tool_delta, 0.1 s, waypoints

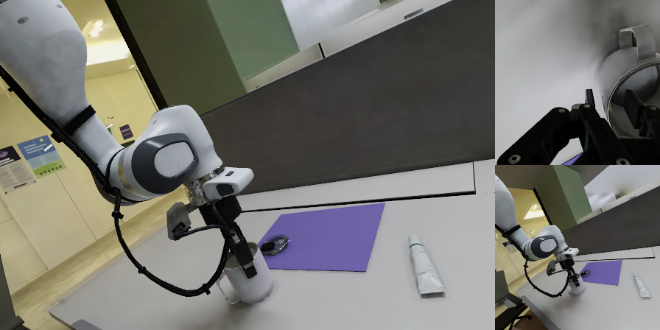R -133 302 518, -2 100 -2, -29 1 96, 37. Camera 382, -9 20 98, 92 40 0

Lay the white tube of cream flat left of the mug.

R500497502499497500499
